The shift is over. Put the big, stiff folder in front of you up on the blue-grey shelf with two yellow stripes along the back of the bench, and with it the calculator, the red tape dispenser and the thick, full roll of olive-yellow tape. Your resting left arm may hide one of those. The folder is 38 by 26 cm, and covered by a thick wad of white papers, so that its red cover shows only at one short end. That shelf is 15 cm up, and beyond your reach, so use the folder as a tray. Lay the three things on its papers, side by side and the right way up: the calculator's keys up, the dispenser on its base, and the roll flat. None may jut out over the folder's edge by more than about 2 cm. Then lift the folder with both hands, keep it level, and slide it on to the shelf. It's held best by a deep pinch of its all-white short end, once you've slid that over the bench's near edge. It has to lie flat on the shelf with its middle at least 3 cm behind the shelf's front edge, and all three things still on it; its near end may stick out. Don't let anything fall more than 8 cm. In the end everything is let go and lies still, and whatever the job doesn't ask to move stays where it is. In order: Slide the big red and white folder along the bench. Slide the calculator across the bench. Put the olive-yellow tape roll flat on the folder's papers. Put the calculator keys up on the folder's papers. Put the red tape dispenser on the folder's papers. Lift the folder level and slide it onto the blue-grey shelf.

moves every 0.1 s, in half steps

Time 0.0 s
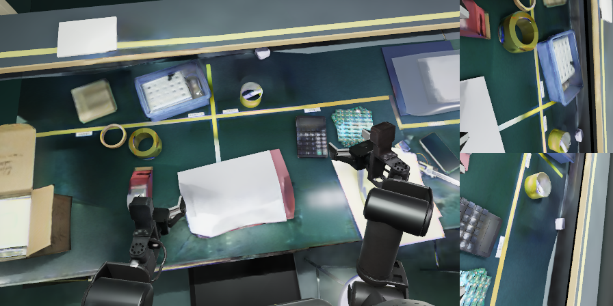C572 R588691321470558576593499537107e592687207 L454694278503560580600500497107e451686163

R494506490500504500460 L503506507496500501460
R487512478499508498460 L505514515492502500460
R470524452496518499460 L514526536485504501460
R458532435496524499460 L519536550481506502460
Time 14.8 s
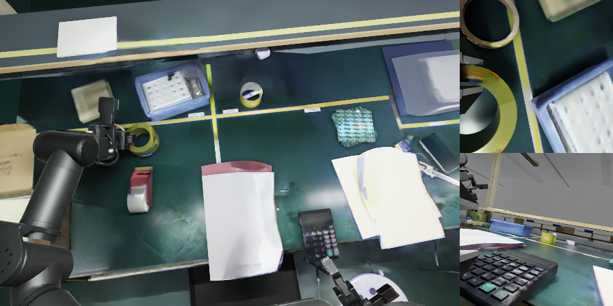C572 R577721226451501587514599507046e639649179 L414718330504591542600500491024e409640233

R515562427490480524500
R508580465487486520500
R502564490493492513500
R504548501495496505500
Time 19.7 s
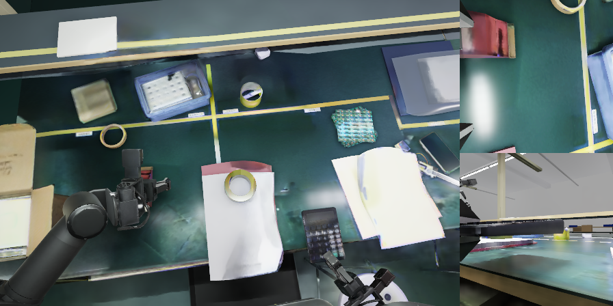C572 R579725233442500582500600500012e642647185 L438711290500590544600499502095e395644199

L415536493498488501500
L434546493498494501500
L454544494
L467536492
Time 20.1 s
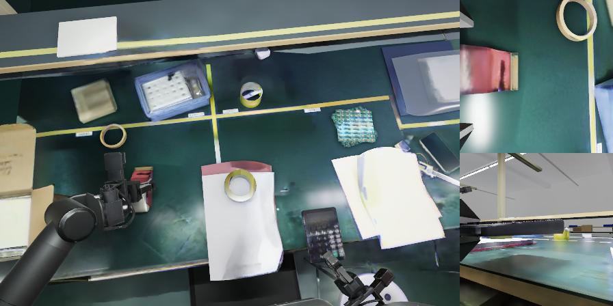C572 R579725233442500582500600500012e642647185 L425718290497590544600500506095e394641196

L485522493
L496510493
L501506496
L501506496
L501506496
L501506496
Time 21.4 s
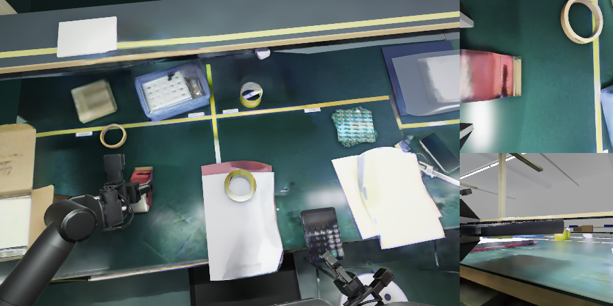C572 R578725233442500582500600500012e641648185 L424721289497590544600500506095e394642196

R441500490 L502532499
R415500487 L500536498
R397498484 L500538498
R393500485 L500538498
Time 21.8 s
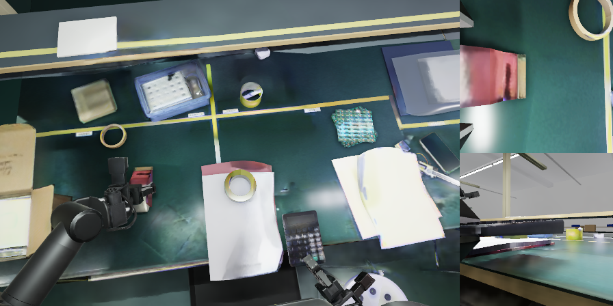C572 R560725230442500582501600500012e635655179 L424728289497590544600500506095e395645196

R391500483 L502532499500498498491
R391498481e440546449 L502528499500498498491
R404502472e438538447 L502516500500500500460
R419506461 L502504500500500500460
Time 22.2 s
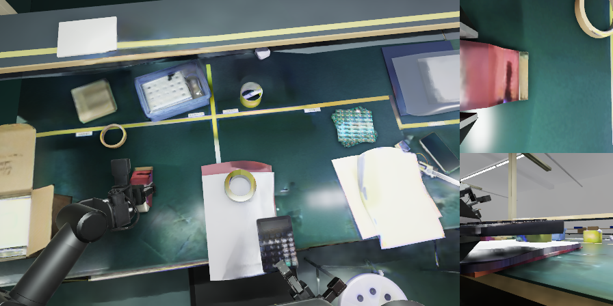C572 R539725225442499582500600501012e624663170 L424731290497589545600500507073e396648196

R436512450 L501502496498500500460
R443514444 L501510488496500499460
R463524455 L501504488496500499460
R477530468 L501498488496500499460
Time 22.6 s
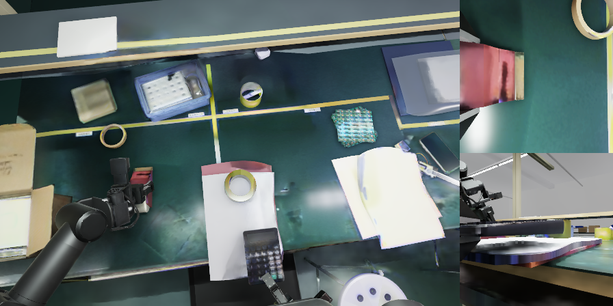C572 R530728216443499582500600501012e615667164 L424731290497590544600500507067e396647196

R490528483 L502480492
R492522490 L501464496
R497512495500500500518 L498450508
R496506499498500500518 L495444513
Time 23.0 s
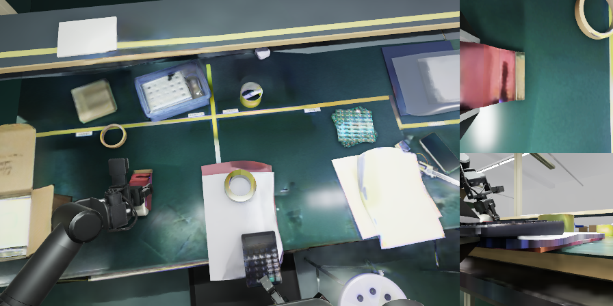C572 R529731214443499582500600501019e612669163 L425726287498591542600499507067e395644195

R498502491498500500515 L495456511
R500502482500500500505 L495468511
R503502462 L496480509
R504506448 L498486510
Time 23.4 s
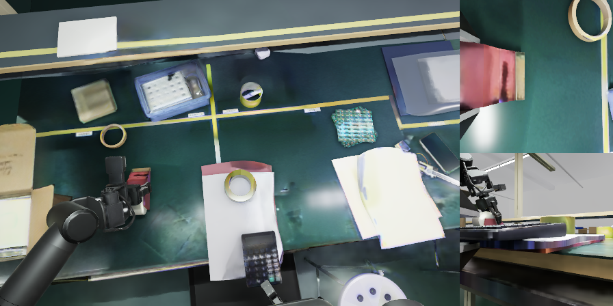C572 R529731210443498582500600502029e611668162 L425722287498591542600499507067e394642195

R503516451e484490474 L498488510
R502526464e478496479 L498488510
R504528482 L498488510
R502526492 L498490510
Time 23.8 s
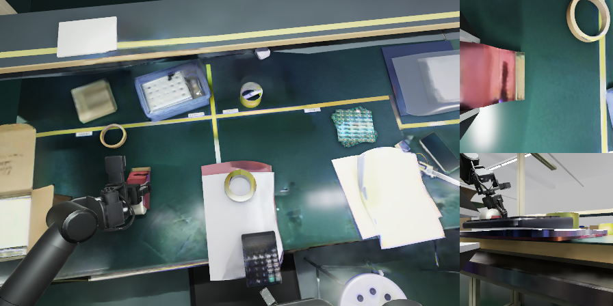C572 R530734204442499582500600501029e608667158 L425722288497590543600500507067e394642195

R500518498 L496492507
R500510500 L497496503
R500506500 L499496504
R500504500
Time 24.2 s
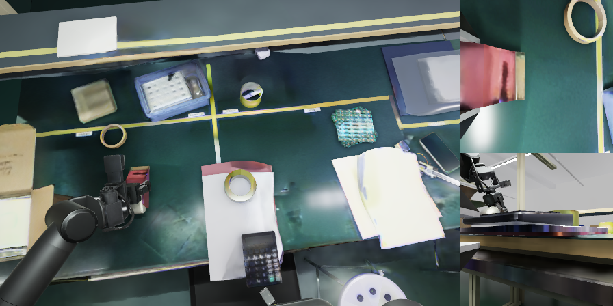C572 R530735204442499582500600501029e607668159 L424721289497590543600500507067e394642195

R500504500
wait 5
L512500493
L524500487
L554502471
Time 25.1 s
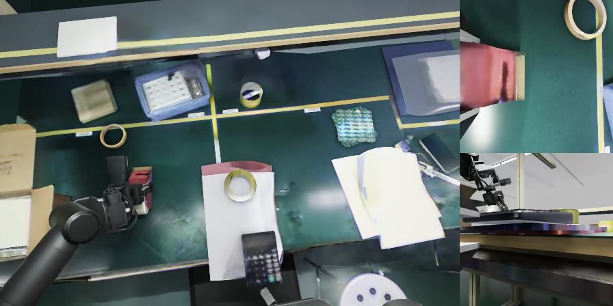C572 R530736204443499582500600501029e607668159 L428720287496590544600500508067e394643195

L575504458
L598506447499500498490
L603506446
L605506444
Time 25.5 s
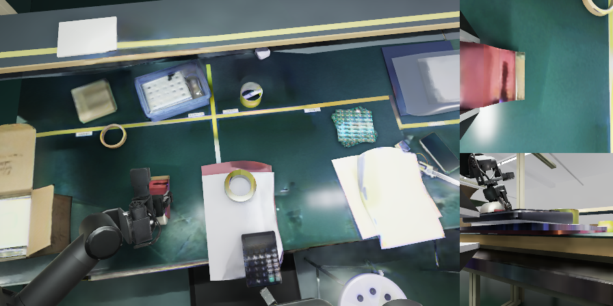C572 R530736204443499582500600501029e607668159 L443720280496590544600501509067e395646193

L603506444
L605506444499500498490
L605504446e543572490
L607504445e552574489
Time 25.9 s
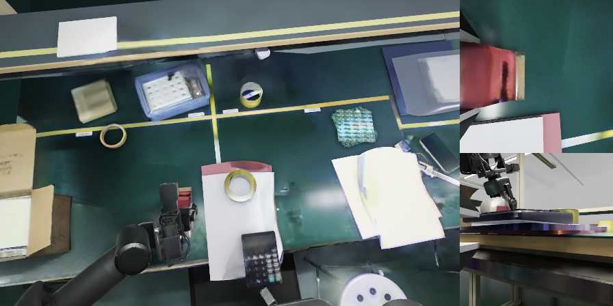C572 R530736204443499582500600501029e607668159 L465721268495590544600501510067e403660192

L605504444499500498490
L603504446
L603504444499500496490
L586510454
